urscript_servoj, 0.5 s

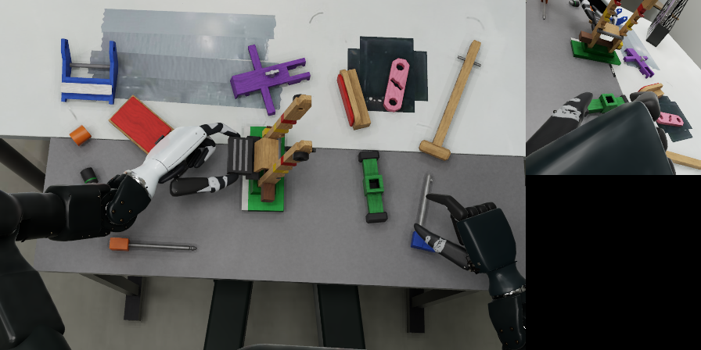R joints 5 -41 7 -28 -21 5 4, 356 -223 125, 48 80 -35, 83 -30 47, 42, tips -10 63 197, -4 121 196, -15 81 136, -37 91 130, -58 103 126. L joints -71 46 -118 2 -48 -20 43, 454 81 78, 0 -98 -18, 100 1 0, 60, tips 14 41 183, 25 151 188, 33 95 136, 54 101 128, 77 112 122. Camera 129 26 1140, 26 1 -96, 3 -100 0
servoj([0.0877, -0.7167, 0.1244, -0.4916, -0.3742, 0.0860, 0.0772]) # right
rq_move(142) # right
set_thumb([-0.010, 0.063, 0.197]) # right
set_index([-0.004, 0.121, 0.196]) # right
set_middle([-0.015, 0.081, 0.136]) # right
set_ring([-0.037, 0.091, 0.130]) # right
set_little([-0.058, 0.103, 0.126]) # right
servoj([-1.2414, 0.8097, -2.0678, 0.0334, -0.8343, -0.3454, 0.7504]) # left
rq_move(97) # left
set_thumb([0.014, 0.041, 0.183]) # left
set_index([0.025, 0.151, 0.188]) # left
set_middle([0.033, 0.095, 0.136]) # left
set_ring([0.054, 0.101, 0.128]) # left
set_little([0.077, 0.112, 0.122]) # left

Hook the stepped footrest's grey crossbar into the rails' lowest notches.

rq_move(124) # right
set_index([-0.004, 0.120, 0.196]) # right
servoj([-1.0428, 0.7908, -1.8514, 0.1771, -0.7648, -0.4429, 0.6464]) # left
rq_move(217) # left
set_index([0.025, 0.150, 0.188]) # left
